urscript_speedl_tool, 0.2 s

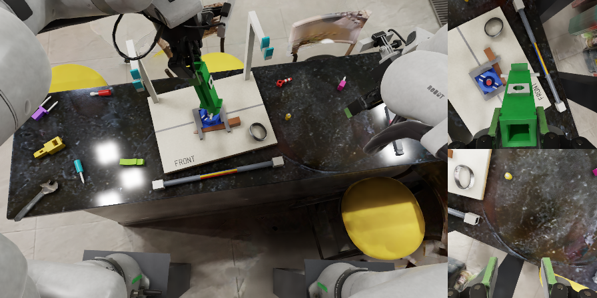R 309 675 332, -23 97 9, 87 16 47, 45. L -66 593 377, 23 94 -25, -18 -21 -96, 33. Camera 917, -1 95 32, 100 1 0

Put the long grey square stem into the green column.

speedl(in_tool([-0.029, 0.094, 0.043, -0.02, -0.18, 0.18]), a=5) # right
rq_move(121) # right
speedl(in_tool([-0.011, -0.023, 0.032, 0.05, -0.17, 0.26]), a=5) # left
rq_move(255) # left
